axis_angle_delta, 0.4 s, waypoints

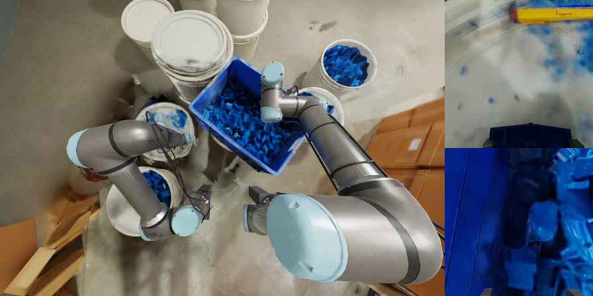R 601 -188 629, 12 -32 -94, -82 50 -28, 63. L 454 617 309, -3 47 -88, 100 8 0, 61. Camera 248 74 1308, 13 1 -99, 2 -100 -1

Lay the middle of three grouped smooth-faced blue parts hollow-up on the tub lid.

right position: 0.0 0.0 0.0; rotation: -0.53 0.66 0.54 0.1; gripper: 6.4
left position: 0.2 0.1 0.0; rotation: 0.84 -0.55 0.04 0.2; gripper: 2.1
